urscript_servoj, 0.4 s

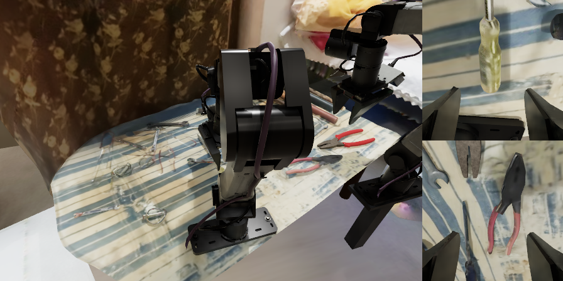R joints 24 72 65 -87 12 110, 168 -160 149, 2 -22 -98, -100 -8 0, 54. L joints -12 65 42 -58 -2 -18, 158 193 68, 16 1 -99, 10 -99 1, 53. Camera -286 367 523, 75 -22 -63, -28 -96 0
servoj([0.4122, 1.2489, 1.1317, -1.5205, 0.2076, 1.9113]) # right
rq_move(96) # right
servoj([-0.2065, 1.1346, 0.7365, -1.0165, -0.0408, -0.3073]) # left
rq_move(99) # left

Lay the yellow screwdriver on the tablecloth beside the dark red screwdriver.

rq_move(95) # right
servoj([-0.2055, 1.1315, 0.7300, -0.9975, -0.0574, -0.3167]) # left
rq_move(97) # left
